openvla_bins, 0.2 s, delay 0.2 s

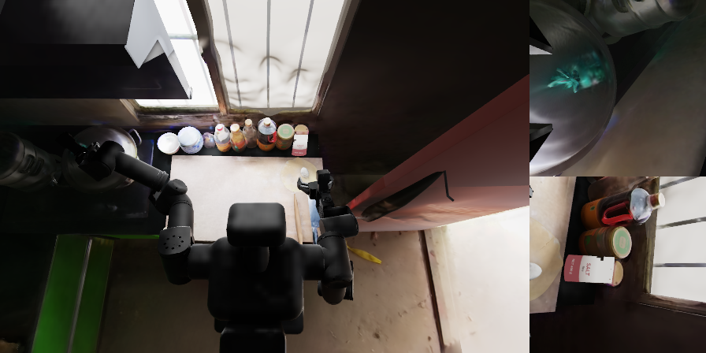R 204 -4 1200, -11 -60 79, 99 -13 5, 107. L -748 -106 1177, -56 -27 78, 67 -71 23, 66. Camera 1403, 0 -30 -95

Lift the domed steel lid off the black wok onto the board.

128 128 128 128 128 128 255 114 124 143 130 127 129 156
